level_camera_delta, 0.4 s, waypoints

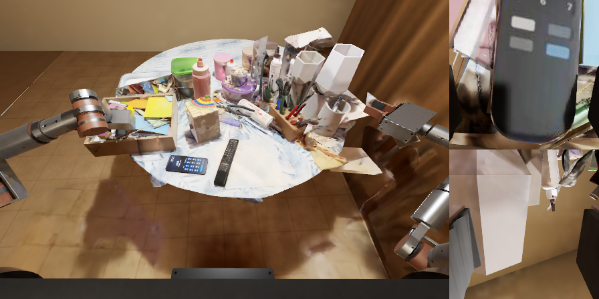R 514 440 522, -57 14 81, -82 0 -57, 43. L -398 542 513, -22 86 47, 97 17 16, 55. Base. Head 0 54. Camera 662, 1 80 61, 100 -1 0

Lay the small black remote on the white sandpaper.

R500500500500500500498 L500503499501500500499 B500500500 E500499
